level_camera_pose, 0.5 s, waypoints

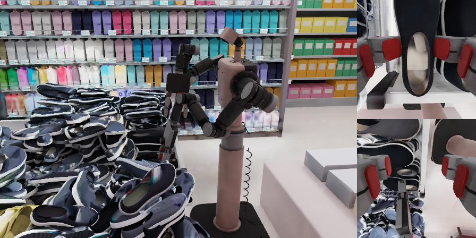R -21 660 1870, -8 98 -19, 99 10 8, 106. L -99 872 1618, -26 96 3, -11 -6 99, 24. Camera 1015, 0 34 94, 100 0 0
R495665717492598481599510508106 L475718654474596503489494599024

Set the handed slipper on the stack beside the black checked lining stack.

L474713654478597513489484598002
